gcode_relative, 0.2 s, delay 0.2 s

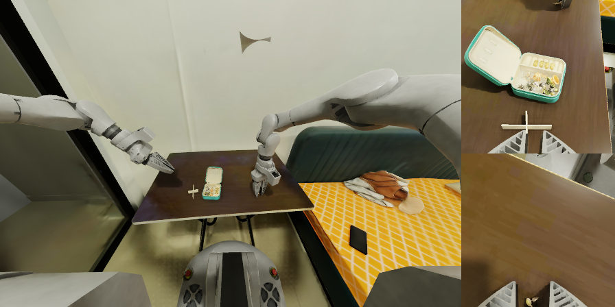R 374 -151 15, -1 0 -100, -44 90 0, 24. L 363 293 193, 11 -60 -79, -98 -17 0, 10. Base. Camera -119 22 580, 85 -2 -52, -2 -100 1

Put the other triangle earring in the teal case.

T1 G91 G1 X0.9 Y0.4 Z0.6 A0.1 B-0.1 C-0.3 S20.4
T2 G91 G1 X0.0 Y0.0 Z0.0 A0.0 B0.0 C0.0 S10.6
